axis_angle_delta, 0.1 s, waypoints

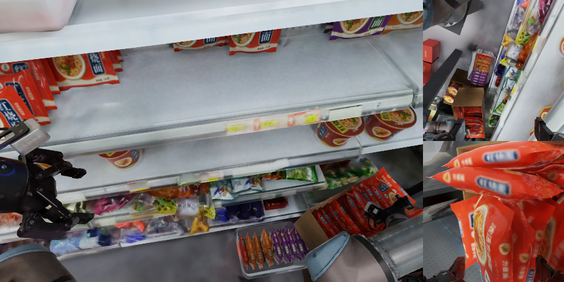R 443 -675 -489, 67 -35 -66, -32 67 -67, 87. L 212 255 102, 23 -44 -87, 89 46 0, 87. Camera 73 1 511, 54 7 -84, 6 -100 -4

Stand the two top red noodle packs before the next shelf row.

right position: 0.1 -0.4 -0.3; rotation: 0.13 -0.59 -0.79 0.9; gripper: 8.7
left position: 0.0 0.0 0.1; rotation: -0.44 -0.77 0.46 0.2; gripper: 8.8
